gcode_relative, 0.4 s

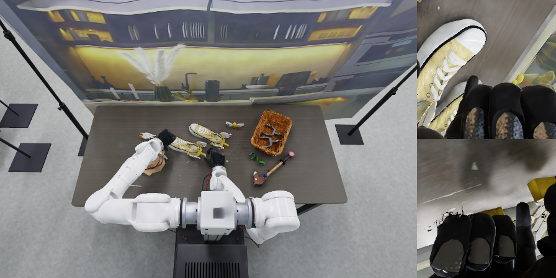R 428 29 28, 41 76 -50, -88 48 1, 23, tips 4 -140 202, 6 -166 193, 2 -128 109, 15 -127 98, 24 -125 89. L 479 271 121, 8 5 -100, 93 -37 6, 59, tips -34 123 197, -23 193 194, -18 123 105, -6 123 92, 0 126 80. Camera -151 42 1347, 47 -2 -88, 0 -100 2

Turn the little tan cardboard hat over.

T1 G91 G1 X0.0 Y0.0 Z0.0 A0.0 B0.0 C0.0 S25.0
T2 G91 G1 X-24.3 Y36.1 Z11.7 A-1.0 B1.8 C-1.7 S60.9
